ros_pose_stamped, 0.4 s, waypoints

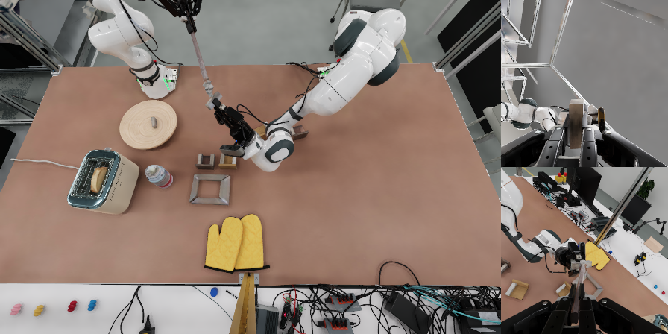R 268 -143 552, 71 26 -65, 60 -71 37, 8. L 409 -93 407, -34 -57 75, 38 64 67, 17. Camera 828 28 931, -35 -1 -94, 0 100 -1
right_pose: {position: {x: 0.2676, y: -0.1430, z: 0.5515}, orientation: {x: 0.825, y: 0.381, z: 0.417, w: 0.032}}
right_gripper: {position: 0.0081}
left_pose: {position: {x: 0.4087, y: -0.0932, z: 0.4067}, orientation: {x: 0.343, y: -0.093, z: -0.247, w: 0.901}}
left_gripper: {position: 0.0173}

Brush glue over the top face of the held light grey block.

right_pose: {position: {x: 0.2461, y: -0.1348, z: 0.5438}, orientation: {x: 0.830, y: 0.375, z: 0.412, w: 0.025}}
right_gripper: {position: 0.0000}
left_pose: {position: {x: 0.4089, y: -0.0942, z: 0.4062}, orientation: {x: 0.345, y: -0.093, z: -0.246, w: 0.901}}
left_gripper: {position: 0.0001}
